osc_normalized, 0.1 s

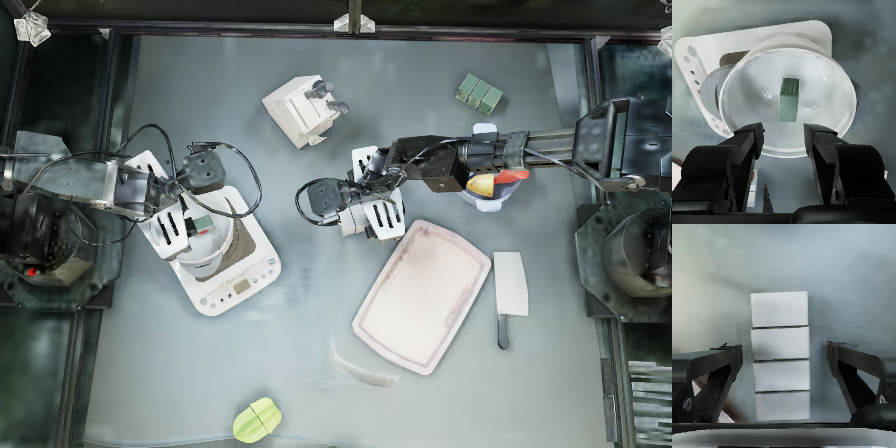R 72 -26 20, -6 20 -98, 96 28 0, 63. L 26 247 125, 11 -26 -96, 90 44 -1, 32. Camera -262 26 1064, 29 0 -96, 2 -100 1

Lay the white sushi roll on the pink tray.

[0.000, 0.000, 0.000, 0.000, -0.001, -0.005, 0.22, -0.097, -0.023, 0.032, 0.001, 0.002, 0.012, -0.06]
